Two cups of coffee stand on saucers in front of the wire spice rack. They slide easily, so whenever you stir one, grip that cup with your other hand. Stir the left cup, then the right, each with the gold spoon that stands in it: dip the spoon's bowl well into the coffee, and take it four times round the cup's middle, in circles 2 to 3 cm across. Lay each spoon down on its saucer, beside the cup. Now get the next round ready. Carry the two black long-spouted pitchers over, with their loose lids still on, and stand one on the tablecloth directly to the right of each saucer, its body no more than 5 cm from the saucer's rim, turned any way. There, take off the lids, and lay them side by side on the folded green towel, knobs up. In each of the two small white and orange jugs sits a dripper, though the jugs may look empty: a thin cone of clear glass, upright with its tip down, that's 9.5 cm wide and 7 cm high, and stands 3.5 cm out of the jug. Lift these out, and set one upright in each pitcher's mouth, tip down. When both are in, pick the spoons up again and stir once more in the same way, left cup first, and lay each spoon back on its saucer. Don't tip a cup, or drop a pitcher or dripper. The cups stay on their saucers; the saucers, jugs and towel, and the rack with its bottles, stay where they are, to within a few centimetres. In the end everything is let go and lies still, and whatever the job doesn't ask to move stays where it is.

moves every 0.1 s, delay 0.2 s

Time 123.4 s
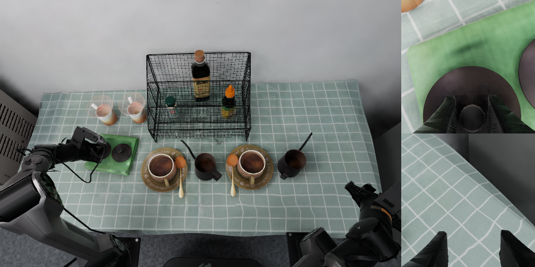C563 R606665286554567552569500428036 L396702336526585546587500451034

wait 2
L500498500
L499496499
L497488496
L496481493
L498472495499502504500
L500468498499504507500
L503468509498506513500
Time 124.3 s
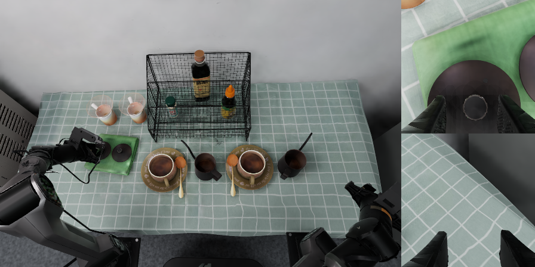C563 R606665286554567552569500428036 L395699335525585546587501452034

L508471517497509517500
L510474524497510520500
L508477528498509523500
L507479531500508524500
L506480532501508525500
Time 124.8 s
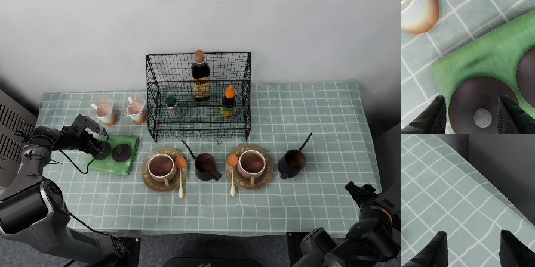C563 R606665286554567552569500428036 L398689341511591540579516441034

L505484532501507524500
L505488529501506522500
L503491524501505517500
L503493521502504514500
L502495518502504512500
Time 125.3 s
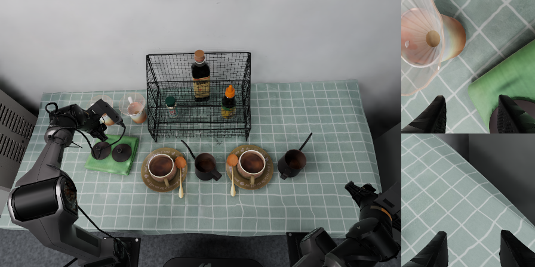C563 R606665286554567552569500428036 L401684353487591539562538432034

L503495516502503511500
L502495515502503510500
L502494515503503509500
L502495514503503508500
L503496514503503507500
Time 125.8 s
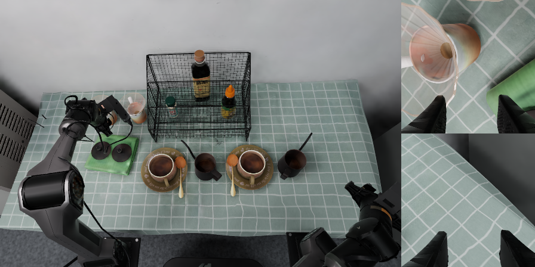C563 R606665286554567552569500428036 L402685357478590539555544429034

L503496513503502507500
L502495511503502505500
L501494508503501503500
L501493507503501502500
L501493507502501502500
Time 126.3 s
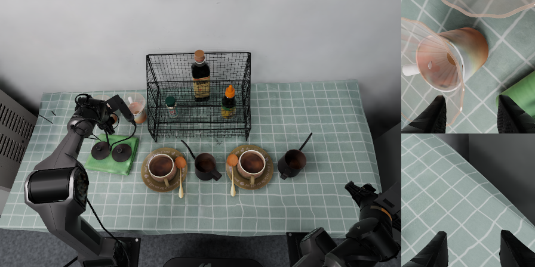C563 R606665286554567552569500428036 L402686359473588539550548428034

L501493507502501502500
L501495505
L500498501
hold
hold
